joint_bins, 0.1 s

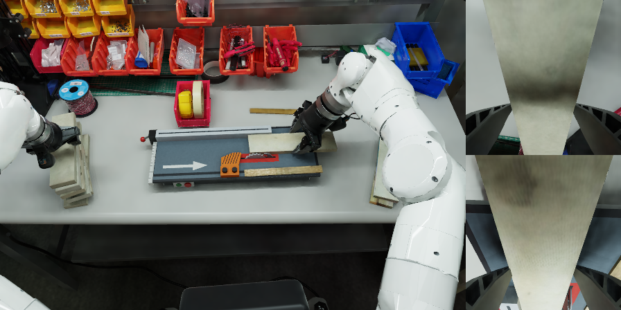R joints 18 -66 -51 -39 -108 4 -75, 578 -163 65, 5 46 -89, -100 1 -5, 61. L joints -45 -45 70 -65 36 -51 -10, 584 458 111, 40 9 -91, -21 98 1, 61. Camera -19 0 874, 57 0 -82, -5 -100 -4

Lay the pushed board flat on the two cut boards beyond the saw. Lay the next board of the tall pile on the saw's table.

128 127 128 128 128 127 128 64 128 128 128 128 128 128 128 63
